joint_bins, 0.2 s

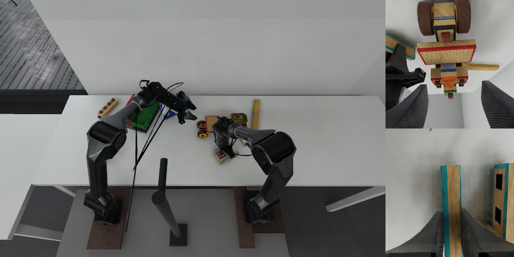R joints 31 100 -53 -16 48 103, 269 -184 35, 11 -15 -98, -89 -46 -2, 15. L joints -25 117 -98 -49 59 -99, 383 -44 159, 5 -72 -69, 100 5 2, 51. Camera -175 -37 889, 54 0 -84, 0 -100 0

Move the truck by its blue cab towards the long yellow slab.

128 128 129 128 128 129 0 128 128 128 128 128 128 143
